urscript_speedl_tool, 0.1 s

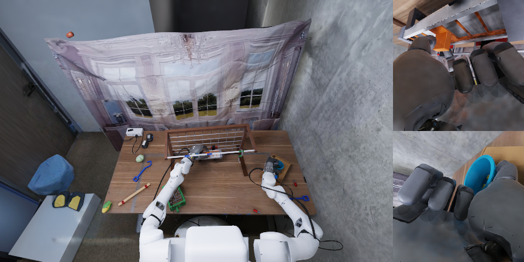R 572 1248 679, 94 26 20, 21 0 -98, 60, tips -58 -135 232, -56 -211 233, -17 -147 130, 6 -146 128, 25 -145 122. L 55 1223 778, 48 87 14, -11 -10 99, 17, tips -76 151 217, -76 176 217, -37 148 124, -17 150 124, 3 154 118. Camera 1346, -2 77 63, 100 3 0

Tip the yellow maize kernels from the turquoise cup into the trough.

speedl(in_tool([0.072, 0.006, -0.029, 0.00, 0.00, 0.00]), a=5) # right
rq_move(210) # right
set_thumb([0.000, 0.000, 0.000]) # right
set_index([0.000, 0.000, 0.000]) # right
set_middle([0.000, 0.000, 0.000]) # right
set_ring([0.000, 0.000, 0.000]) # right
set_little([0.000, 0.000, 0.000]) # right
speedl(in_tool([0.000, 0.000, 0.000, 0.00, 0.00, 0.00]), a=5) # left
rq_move(200) # left
set_thumb([0.000, 0.000, 0.000]) # left
set_index([0.000, 0.000, 0.000]) # left
set_middle([0.000, 0.000, 0.000]) # left
set_ring([0.000, 0.000, 0.000]) # left
set_little([0.000, 0.000, 0.000]) # left
